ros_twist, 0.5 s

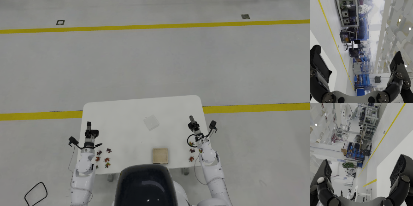R 529 -273 337, 96 26 5, 10 -21 -97, 113. L 526 338 342, 100 -6 3, -3 -3 100, 113. Camera 27 -28 1445, 50 -2 -87, -7 -100 -1

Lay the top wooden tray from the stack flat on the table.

right_twist: {linear: {x: 0.000, y: 0.000, z: 0.000}, angular: {x: 0.00, y: 0.00, z: 0.00}}
right_gripper: {position: 0.113}
left_twist: {linear: {x: -0.043, y: -0.077, z: -0.049}, angular: {x: 0.13, y: 0.29, z: -0.06}}
left_gripper: {position: 0.040}
